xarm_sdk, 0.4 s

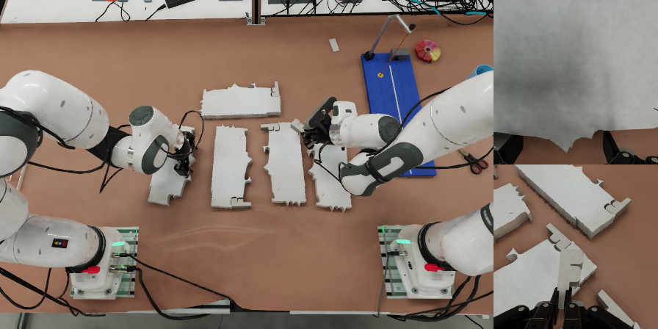R 373 -166 105, 38 42 -82, 75 -67 0, 10. L 313 239 17, -1 -19 -98, 99 -15 2, 88. Camera -64 18 1047, 33 2 -94, -1 -100 -2
right.set_servo_cartesian([373.3, -165.7, 105.2, 180.0, -34.5, 48.3])
right.set_gripper_position(97)
left.set_servo_cartesian([313.3, 239.4, 16.5, 178.7, 10.7, 81.0])
left.set_gripper_position(850)

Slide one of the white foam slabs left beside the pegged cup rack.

right.set_servo_cartesian([438.3, -302.2, 112.5, 179.0, -34.4, 31.5])
right.set_gripper_position(0)
left.set_servo_cartesian([348.0, 381.1, 21.1, 179.8, 7.2, 62.1])
